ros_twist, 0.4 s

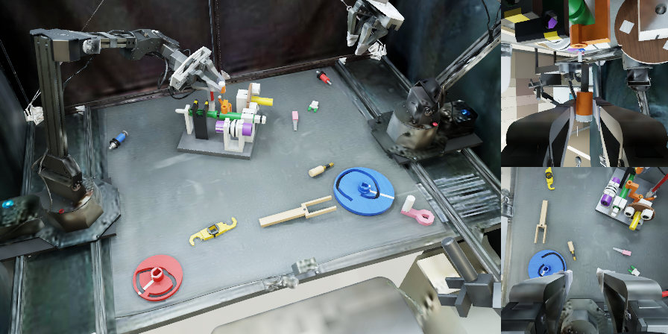R 16 -237 350, -1 38 -93, 100 1 0, 28. L 176 48 187, -65 -66 -39, 70 -71 3, 15. Camera -712 228 864, 64 -19 -74, -29 -96 0

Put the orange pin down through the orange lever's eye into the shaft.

right_twist: {linear: {x: 0.000, y: 0.000, z: 0.000}, angular: {x: 0.00, y: 0.00, z: 0.00}}
right_gripper: {position: 0.029}
left_twist: {linear: {x: -0.001, y: 0.001, z: -0.015}, angular: {x: 0.01, y: 0.00, z: 0.00}}
left_gripper: {position: 0.000}
